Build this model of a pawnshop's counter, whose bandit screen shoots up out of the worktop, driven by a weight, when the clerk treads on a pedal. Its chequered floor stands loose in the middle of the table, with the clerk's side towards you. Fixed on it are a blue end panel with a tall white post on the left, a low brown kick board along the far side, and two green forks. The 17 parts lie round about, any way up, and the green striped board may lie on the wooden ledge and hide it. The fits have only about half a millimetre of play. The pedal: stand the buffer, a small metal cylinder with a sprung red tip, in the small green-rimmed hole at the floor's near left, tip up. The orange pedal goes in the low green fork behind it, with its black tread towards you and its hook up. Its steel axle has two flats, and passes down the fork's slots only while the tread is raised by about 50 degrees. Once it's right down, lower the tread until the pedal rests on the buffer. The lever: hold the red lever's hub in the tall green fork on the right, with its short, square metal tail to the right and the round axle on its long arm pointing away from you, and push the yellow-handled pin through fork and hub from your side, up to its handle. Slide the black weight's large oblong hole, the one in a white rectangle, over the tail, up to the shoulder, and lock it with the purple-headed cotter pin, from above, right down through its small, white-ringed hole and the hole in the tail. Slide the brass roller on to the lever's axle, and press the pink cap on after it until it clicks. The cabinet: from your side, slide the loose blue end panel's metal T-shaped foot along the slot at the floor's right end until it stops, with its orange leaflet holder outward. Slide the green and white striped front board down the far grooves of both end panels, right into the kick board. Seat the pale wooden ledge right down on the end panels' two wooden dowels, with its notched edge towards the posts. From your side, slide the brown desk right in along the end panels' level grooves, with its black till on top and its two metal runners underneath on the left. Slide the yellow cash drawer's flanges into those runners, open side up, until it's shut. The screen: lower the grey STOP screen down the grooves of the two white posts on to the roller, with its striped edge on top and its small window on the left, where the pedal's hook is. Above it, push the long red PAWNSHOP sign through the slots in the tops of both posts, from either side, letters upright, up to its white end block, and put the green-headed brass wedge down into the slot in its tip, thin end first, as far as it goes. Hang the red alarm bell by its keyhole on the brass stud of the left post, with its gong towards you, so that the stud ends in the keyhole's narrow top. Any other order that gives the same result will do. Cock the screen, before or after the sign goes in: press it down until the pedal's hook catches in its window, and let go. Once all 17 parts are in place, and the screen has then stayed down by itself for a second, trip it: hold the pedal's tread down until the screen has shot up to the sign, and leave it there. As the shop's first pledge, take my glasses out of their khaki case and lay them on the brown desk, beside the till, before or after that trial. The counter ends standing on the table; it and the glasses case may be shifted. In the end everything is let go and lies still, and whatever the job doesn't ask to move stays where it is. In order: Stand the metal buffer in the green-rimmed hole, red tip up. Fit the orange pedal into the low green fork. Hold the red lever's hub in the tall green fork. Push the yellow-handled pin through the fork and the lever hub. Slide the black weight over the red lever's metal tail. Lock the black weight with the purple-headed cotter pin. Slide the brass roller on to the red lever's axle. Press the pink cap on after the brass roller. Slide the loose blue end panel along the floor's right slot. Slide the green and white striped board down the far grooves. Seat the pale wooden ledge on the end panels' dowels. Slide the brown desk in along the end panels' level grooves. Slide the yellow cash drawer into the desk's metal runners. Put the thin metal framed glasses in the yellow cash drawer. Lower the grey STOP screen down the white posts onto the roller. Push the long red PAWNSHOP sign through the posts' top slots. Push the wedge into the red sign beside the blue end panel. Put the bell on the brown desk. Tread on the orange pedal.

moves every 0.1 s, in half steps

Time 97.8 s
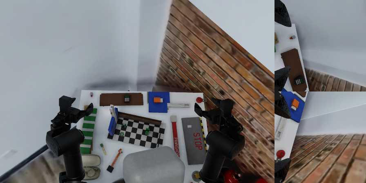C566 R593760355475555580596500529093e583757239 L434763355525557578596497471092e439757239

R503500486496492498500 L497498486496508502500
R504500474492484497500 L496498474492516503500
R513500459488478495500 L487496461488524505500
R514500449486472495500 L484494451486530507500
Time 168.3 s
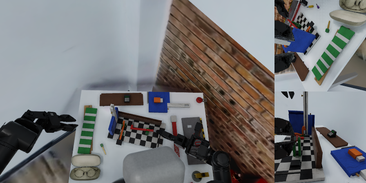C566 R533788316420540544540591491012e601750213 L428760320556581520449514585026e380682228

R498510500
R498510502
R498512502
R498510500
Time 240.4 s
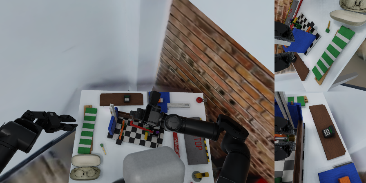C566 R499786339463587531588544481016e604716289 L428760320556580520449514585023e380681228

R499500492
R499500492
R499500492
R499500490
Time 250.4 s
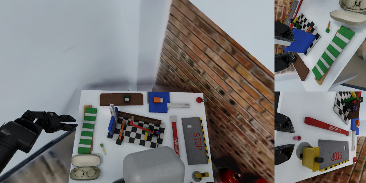C566 R583810245489561579599500513028e638715220 L428760320556580520449514585024e380681228

R499510514
R499510516
R497510514
R497508512500498500500
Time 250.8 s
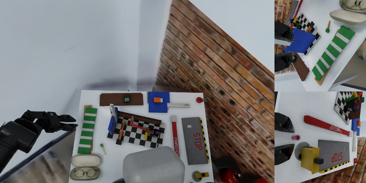C566 R583812247488561578599500514028e638716220 L428760320556580520449514585024e380681228

R497508512e502496494
R499506512e500498494
R499506510
R498504506
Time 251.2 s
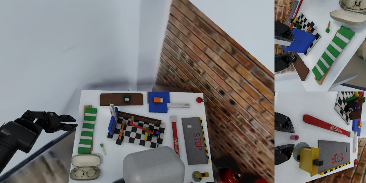C566 R583813249488561578599500515028e638715220 L428760320556580520449514585024e380681228

R498500504
hold
hold
R498500502500500502473
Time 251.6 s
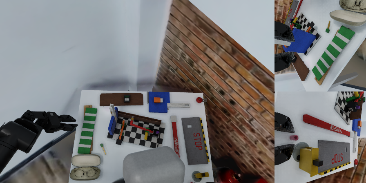C566 R583813249488561578599500515024e638715220 L428760320556580520449514585024e380681228

R498500502500500502473
R498500500500500500480
R498500500500500500488
R498500500500500500488
R498500500500500500488
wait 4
R500488500
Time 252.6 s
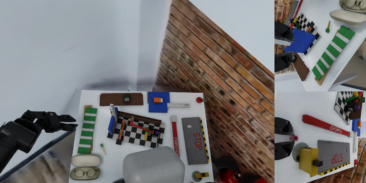C566 R582813250488561578599500515013e638715220 L428760320556580520449514585024e380681228

R500476500
R498462504502496500490
R492456507504490502490
R485460519506482504490
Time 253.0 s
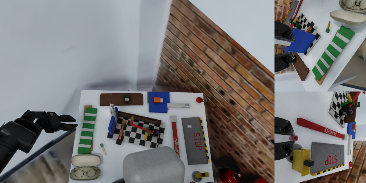C566 R581806251483559579598501520013e640710221 L428760320556580520449514585024e380681228

R480466526508474503490
R475470536512468503490
R473476540514466503490
R473478544514464503490
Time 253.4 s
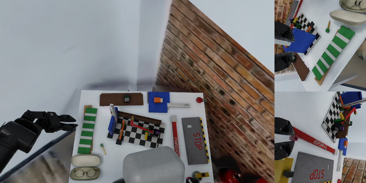C566 R574801257463552577590502543013e643704224 L428760320556580520449514585024e380681228

R473480542514464503490
R475480542516464503490
R473478542516464505490
R475478544514464505490
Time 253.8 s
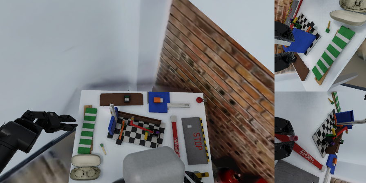C566 R567797264441544568576500565013e644700227 L428760320556580520449514585024e380681228

R475478544514464503490
R475478544516464503490
R475478544516464503490
R475482546518466499490
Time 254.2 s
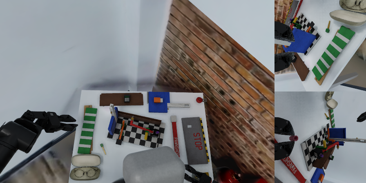C566 R561793271424536554556494583013e644699230 L428760320556580520449514585024e380681228

R473482546520468495490
R471482544519468491490
R469480546519468489490
R469480546521468488490
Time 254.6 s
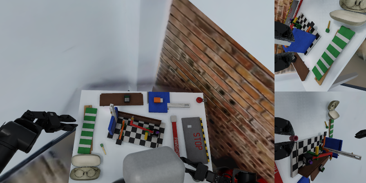C566 R555791279415536539534480592013e644698233 L428760320556580520449514585024e380681228

R467480547523468488490
R467482547521468486490
R465480547521468486490
R465480547521468488490
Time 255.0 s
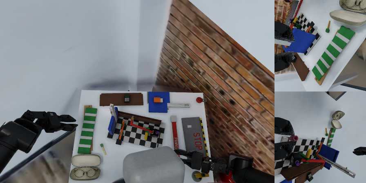C566 R550789286412540526512467593013e644698236 L428760320556580520449514585024e380681228

R465480545521468488490
R467482547523470486490
R465482547523470486490
R463482547523472484490
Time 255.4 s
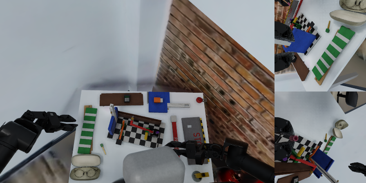C566 R542786294413548510484452587013e642702241 L428760320556580520449514585024e380681228

R463484549525476482490
R463484547527478480490e489522521
R461486547526482478490e489524519
R461488545526484478490
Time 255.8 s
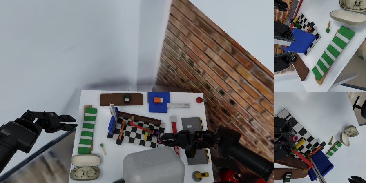C566 R535785304420560508464443573013e640707247 L428760320556580520449514585024e380681228

R459488541526484478490
R459486547528484476490
R459486545528482476490
R459486545526482478490
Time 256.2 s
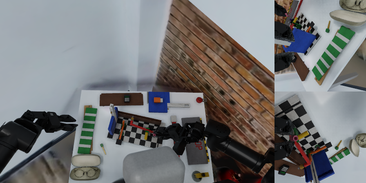C566 R528784313431572512445438557013e636711254 L428760320556580520449514585024e380681228

R459488547526484476490
R459490547528488476490
R457492543528490478490
R457498541528494478490
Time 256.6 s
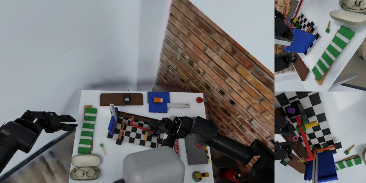C566 R521783324444580523431440540013e629717262 L428760320556580520449514585024e380681228

R455500545530498478490
R451500544530500478490
R453502544531502480490
R453504544531502480490
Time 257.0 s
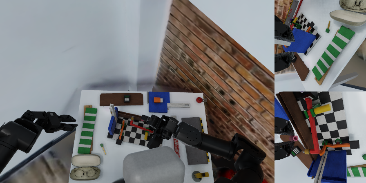C566 R513783335458580543422444528013e619725270 L428760320556580520449514585024e380681228

R459508539527504480490
R472506522517502487490e455528515
R475508518515502489490e463524511
R480508524515504487490
